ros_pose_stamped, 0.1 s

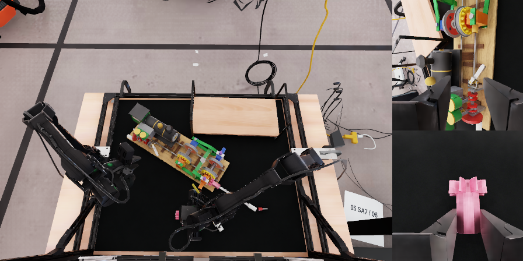R -217 64 43, 1 65 -76, 100 -1 1, 20. L -50 231 215, 45 -57 -69, -60 37 -71, 29. Camera -297 6 1043, 41 1 -91, 1 -100 -1
right_pose: {position: {x: -0.2172, y: 0.0644, z: 0.0431}, orientation: {x: -0.666, y: -0.661, z: -0.248, w: 0.240}}
right_gripper: {position: 0.0198}
left_pose: {position: {x: -0.0504, y: 0.2306, z: 0.2153}, orientation: {x: -0.403, y: 0.825, z: -0.388, w: 0.084}}
left_gripper: {position: 0.0285}

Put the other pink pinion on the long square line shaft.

right_pose: {position: {x: -0.2165, y: 0.0642, z: 0.0376}, orientation: {x: -0.666, y: -0.661, z: -0.248, w: 0.240}}
right_gripper: {position: 0.0070}
left_pose: {position: {x: -0.0505, y: 0.2305, z: 0.2151}, orientation: {x: -0.403, y: 0.825, z: -0.387, w: 0.083}}
left_gripper: {position: 0.0275}
